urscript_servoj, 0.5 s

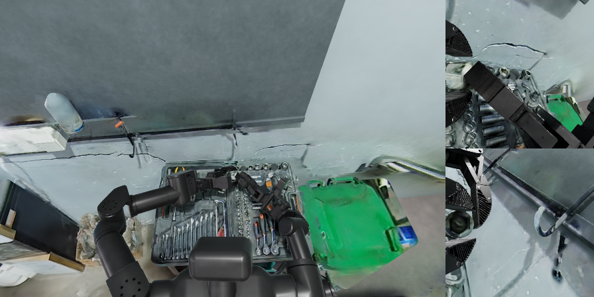R joints -2 -20 6 -99 -60 23 25, 541 -100 345, 73 68 6, 52 -51 -68, 36. L joints -80 36 -97 -101 34 22 -6, 545 -75 337, 46 -70 -55, -82 -8 -57, 48. Camera -85 -8 1469, 57 -1 -82, -4 -100 -1
servoj([-0.0412, -0.3483, 0.1042, -1.7281, -1.0489, 0.4032, 0.4417]) # right
rq_move(167) # right
servoj([-1.3919, 0.6205, -1.6933, -1.7580, 0.5941, 0.3916, -0.1045]) # left
rq_move(139) # left

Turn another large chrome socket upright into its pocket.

rq_move(195) # right
servoj([-1.3984, 0.6199, -1.6953, -1.7628, 0.5952, 0.4033, -0.1063]) # left
rq_move(125) # left
